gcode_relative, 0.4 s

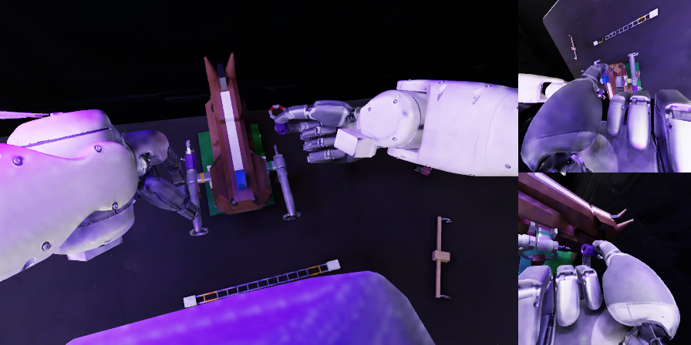R 549 -74 176, 21 98 -5, 4 5 100, 16, tips -45 -80 192, -43 -106 197, -27 -77 97, -7 -80 92, 12 -87 82. L 382 80 276, -31 -33 -89, 83 37 -42, 25, tips -46 75 188, -45 114 194, -27 81 96, -7 82 90, 12 88 79. Camera 173 13 798, 42 -6 -91, -13 -99 0

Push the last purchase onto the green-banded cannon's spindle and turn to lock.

T1 G91 G1 X0.3 Y5.2 Z-8.2 A0.6 B-0.9 C-0.1 S0.0
T2 G91 G1 X0.0 Y0.0 Z0.0 A0.0 B0.0 C0.0 S24.5
